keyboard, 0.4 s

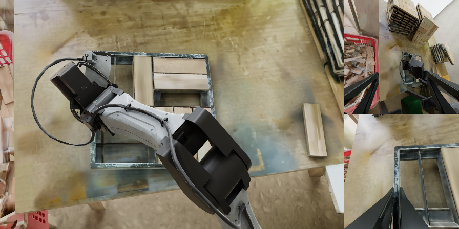R -129 796 402, -15 74 65, 99 17 4, 12. L -314 499 271, 32 62 72, 87 -50 4, 98. Camera 852, 8 92 39, 100 -8 0

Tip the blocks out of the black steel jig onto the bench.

R> a5 r41 w15 i1 e2 j8 x12
